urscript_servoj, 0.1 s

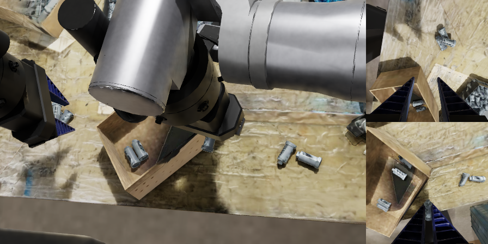R joints -112 -52 78 -107 -112 85 7, 298 -57 95, 0 -1 -100, -27 -96 1, 13. L joints 48 142 69 -118 120 69 -79, 320 178 99, 0 0 -100, 93 36 0, 44. Camera 157 -195 714, 24 27 -93, 7 -96 -26
servoj([-1.9545, -0.9115, 1.3556, -1.8712, -1.9485, 1.4823, 0.1219]) # right
rq_move(224) # right
servoj([0.8403, 2.4823, 1.1969, -2.0583, 2.0863, 1.2043, -1.3801]) # left
rq_move(145) # left

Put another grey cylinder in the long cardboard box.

servoj([-1.9613, -0.7273, 1.3249, -1.6734, -1.9220, 1.5526, -0.2974]) # right
rq_move(255) # right
servoj([0.9050, 2.4010, 1.1727, -1.9824, 2.0537, 1.2331, -1.1107]) # left
rq_move(146) # left
